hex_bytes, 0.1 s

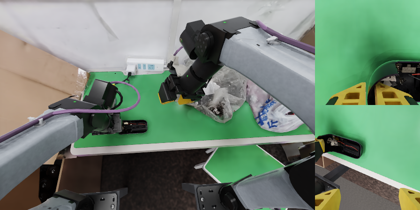R 59 398 223, -41 91 -10, 88 42 23, 59. L -156 513 177, -2 97 24, 100 0 9, 5. Camera 561, 2 89 46, 100 -3 0

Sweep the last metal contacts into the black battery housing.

8008008008008008005B17FF80C7FF7F98007FF8CB
